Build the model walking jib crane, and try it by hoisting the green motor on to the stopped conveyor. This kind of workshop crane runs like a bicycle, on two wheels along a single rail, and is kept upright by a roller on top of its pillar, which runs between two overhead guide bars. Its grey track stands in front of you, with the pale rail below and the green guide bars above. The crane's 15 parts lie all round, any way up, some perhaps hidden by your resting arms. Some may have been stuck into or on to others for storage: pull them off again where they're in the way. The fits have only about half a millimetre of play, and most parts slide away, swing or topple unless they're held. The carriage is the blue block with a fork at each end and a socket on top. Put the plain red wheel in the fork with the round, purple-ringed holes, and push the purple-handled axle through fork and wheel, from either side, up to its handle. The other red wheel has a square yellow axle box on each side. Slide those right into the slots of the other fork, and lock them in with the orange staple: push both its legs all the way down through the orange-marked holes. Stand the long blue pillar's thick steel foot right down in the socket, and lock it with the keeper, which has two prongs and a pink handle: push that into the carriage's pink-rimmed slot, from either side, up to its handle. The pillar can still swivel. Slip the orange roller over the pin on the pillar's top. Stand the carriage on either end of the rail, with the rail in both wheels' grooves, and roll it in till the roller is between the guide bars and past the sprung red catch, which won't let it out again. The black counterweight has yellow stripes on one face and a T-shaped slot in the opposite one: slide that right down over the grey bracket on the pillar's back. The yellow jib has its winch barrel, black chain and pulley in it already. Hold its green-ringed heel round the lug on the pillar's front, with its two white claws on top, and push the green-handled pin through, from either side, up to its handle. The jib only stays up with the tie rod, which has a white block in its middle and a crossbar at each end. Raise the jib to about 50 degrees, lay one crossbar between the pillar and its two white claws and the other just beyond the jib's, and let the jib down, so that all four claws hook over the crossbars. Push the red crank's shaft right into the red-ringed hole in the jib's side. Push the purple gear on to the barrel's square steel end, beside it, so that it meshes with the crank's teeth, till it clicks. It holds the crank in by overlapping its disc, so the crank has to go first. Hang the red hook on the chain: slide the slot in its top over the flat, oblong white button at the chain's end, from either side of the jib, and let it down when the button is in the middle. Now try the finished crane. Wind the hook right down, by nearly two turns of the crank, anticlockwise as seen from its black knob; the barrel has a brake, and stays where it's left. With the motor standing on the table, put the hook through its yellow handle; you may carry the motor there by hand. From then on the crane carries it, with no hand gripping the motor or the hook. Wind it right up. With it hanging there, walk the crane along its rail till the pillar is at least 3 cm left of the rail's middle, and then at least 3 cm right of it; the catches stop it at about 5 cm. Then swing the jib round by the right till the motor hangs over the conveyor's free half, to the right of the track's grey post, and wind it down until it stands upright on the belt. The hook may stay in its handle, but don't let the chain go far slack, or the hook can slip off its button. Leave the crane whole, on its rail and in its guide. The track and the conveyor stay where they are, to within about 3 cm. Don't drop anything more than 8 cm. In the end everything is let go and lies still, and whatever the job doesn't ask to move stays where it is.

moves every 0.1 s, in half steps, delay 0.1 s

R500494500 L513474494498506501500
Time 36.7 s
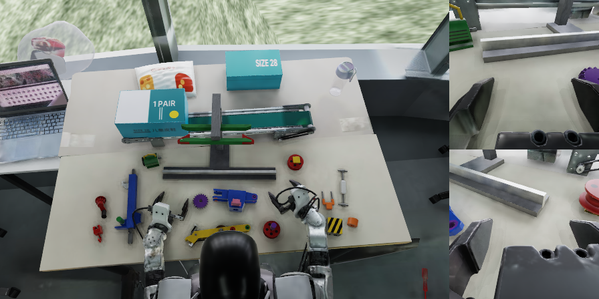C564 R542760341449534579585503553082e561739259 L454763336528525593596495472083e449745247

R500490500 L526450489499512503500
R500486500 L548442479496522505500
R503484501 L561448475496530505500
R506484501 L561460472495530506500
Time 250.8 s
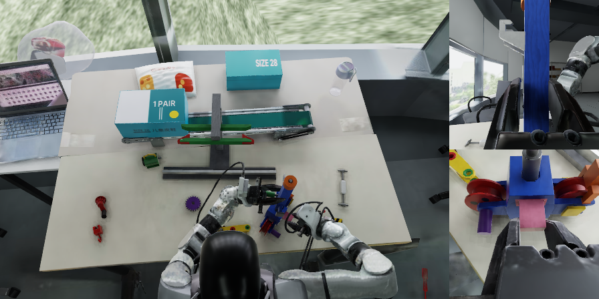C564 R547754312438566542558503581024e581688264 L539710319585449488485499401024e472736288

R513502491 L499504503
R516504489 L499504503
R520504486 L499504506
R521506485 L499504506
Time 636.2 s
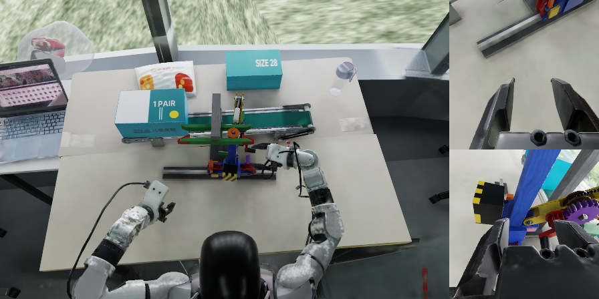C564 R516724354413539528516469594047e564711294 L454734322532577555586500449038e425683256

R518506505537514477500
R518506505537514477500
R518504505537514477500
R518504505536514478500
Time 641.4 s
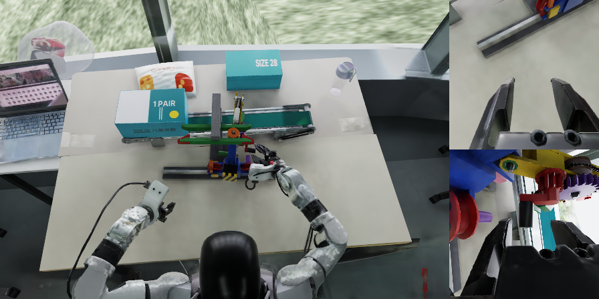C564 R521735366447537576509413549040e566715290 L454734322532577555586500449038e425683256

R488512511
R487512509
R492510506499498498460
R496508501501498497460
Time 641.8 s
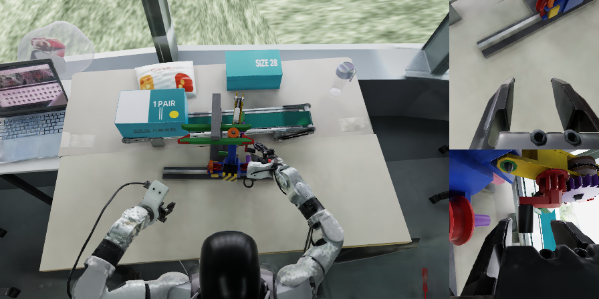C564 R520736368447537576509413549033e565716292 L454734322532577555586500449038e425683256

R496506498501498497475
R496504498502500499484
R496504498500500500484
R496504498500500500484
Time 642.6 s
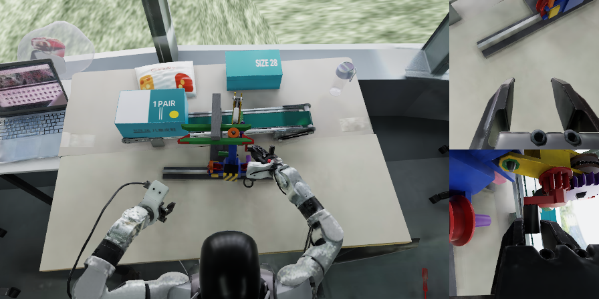C564 R519737368447538576508413549016e564716292 L454734322532577555586500449038e425683256

R496504498
R496504498
R496504498
R496504498
R496504498
R496502498
R496502498
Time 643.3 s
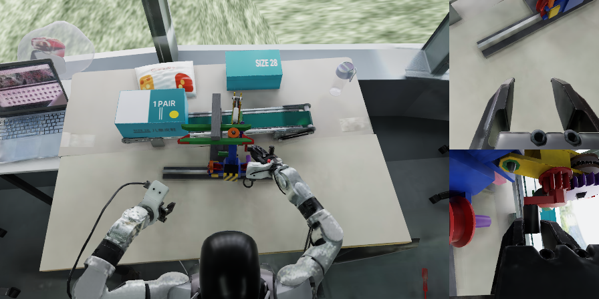C564 R519737368447537576509413548016e564716292 L454734322532577555586500449038e425683256

R498502497
hold
hold
hold
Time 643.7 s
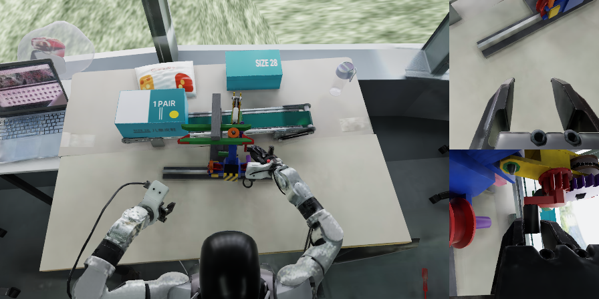C564 R519737368447537576508413548016e564716292 L454734322532577555586500449038e425683256

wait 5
R501504504
R500504507
R503506515
R502506520
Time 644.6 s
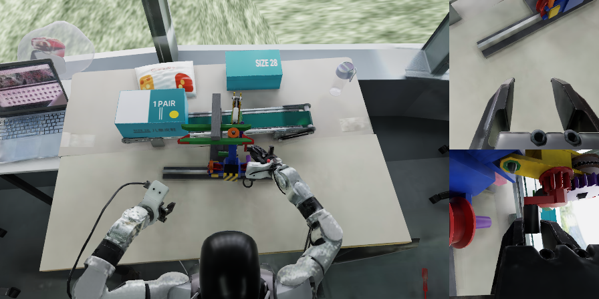C564 R519737369447537576508413549016e563716293 L454734322532577555586500449038e425683256

R503504525
R504500527
R505496525
R505492525
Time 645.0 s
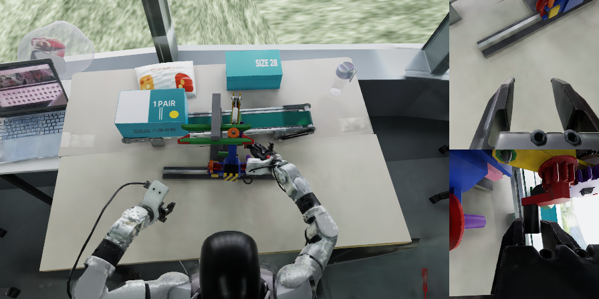C564 R519738372446538576508413549016e561716295 L454734322532577555586500449038e425683256

R504488524
R504484524
R505480521
R504476519
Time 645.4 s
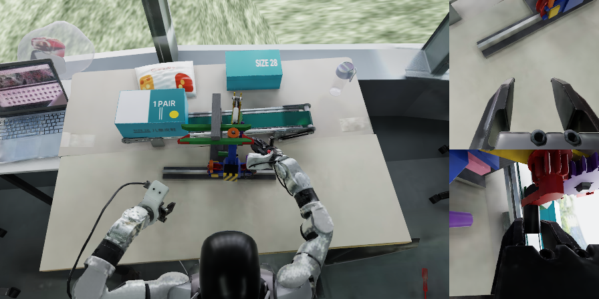C564 R520737376447538575508413549016e558714297 L454734322532577555586500449038e425683256

R503474515
R501472512
R500468507
R500462507
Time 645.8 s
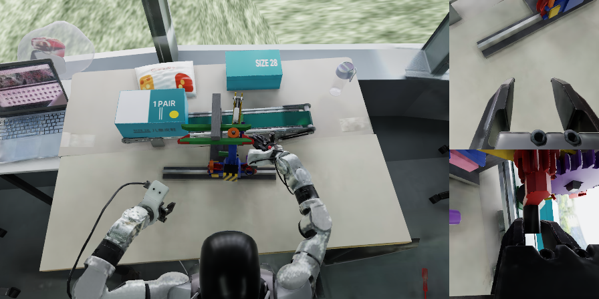C564 R520735377447540575506414550016e557712299 L454734322532577555586500449038e425683256

R498460504
R494462502503498505490
R491470501503498505490
R490476502503498505490
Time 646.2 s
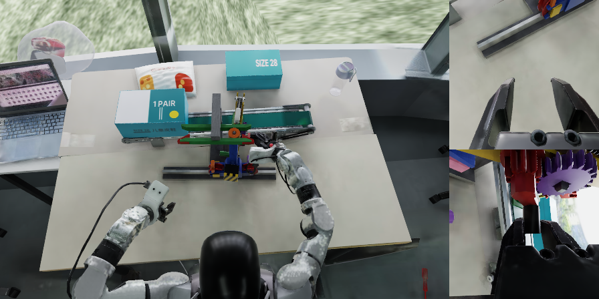C564 R522732378449541576506414550016e558711298 L454734322532577555586500449038e425683256

R490478502503498505490
R490478502503498505490
R490480502503498505490
R490478502505498507490
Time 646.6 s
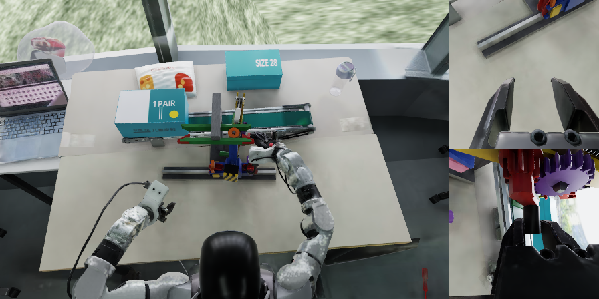C564 R522732378449541575506414551016e558711299 L454734322532577555586500449038e425683256

R490478502505496507490
R490478502505496507490
R490480502503498505490
R490480502503498505490
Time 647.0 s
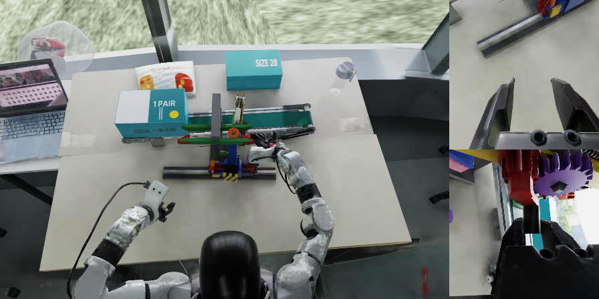C564 R522731378448541575506414550016e558711299 L454734322532577555586500449038e425683256

R490480502503498505490
R490482502503498505490
R490482502503498505490
R490480502503498505490
R490480502503498505490
R490482502503498505490
R490482502503498505490
R490480502503498505490
R490480502503498505490
R490482502503498505490
R490482502503498505490
R490482502503498505490
R490482502503498505490
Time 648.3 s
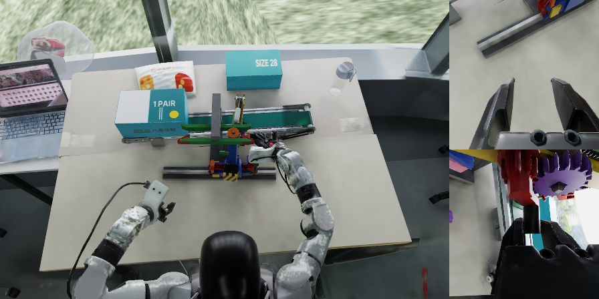C564 R522731378448541575506414551016e558711299 L454734322532577555586500449038e425683256

R490482502503498505490
R492484503
R496490501
R498494501
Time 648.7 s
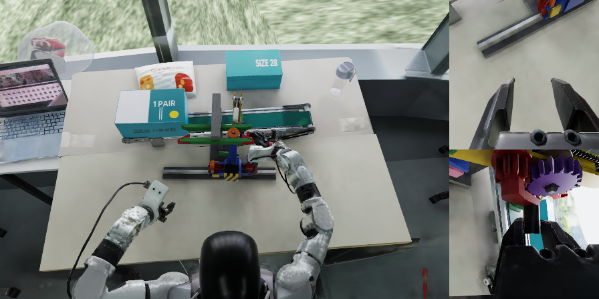C564 R521730378447539575507413550016e557710299 L454734322532577555586500449038e425683256

R498496501
R498496501
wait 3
R500494500
R500492500
R501488497
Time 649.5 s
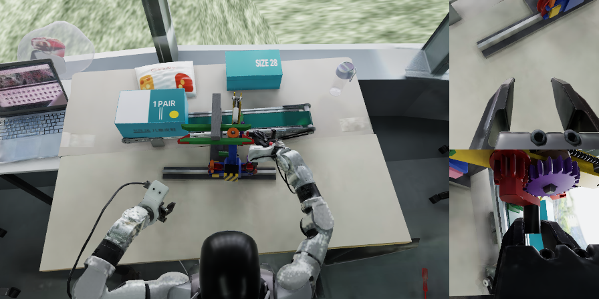C564 R520729378447539575507413550016e558710299 L454734322532577555586500449038e425683256

R502486496
R502486496
R503490498
R504494499
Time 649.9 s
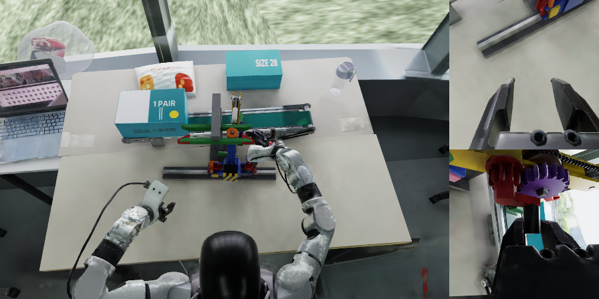C564 R520727377446538575507413549016e558710299 L454734322532577555586500449038e425683256

R506496501
R506498501
R506498501
R506498501
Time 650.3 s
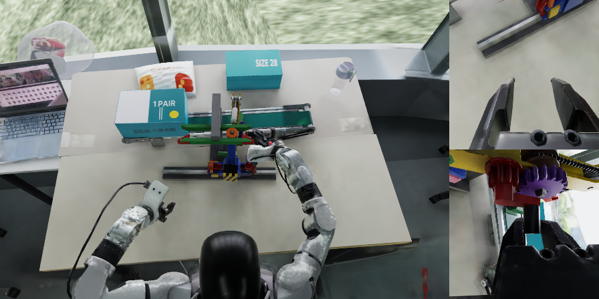C564 R520727377446539575507413550016e559710298 L454734322532577555586500449038e425683256

R507498500
R508498502
R508500502
R508500502
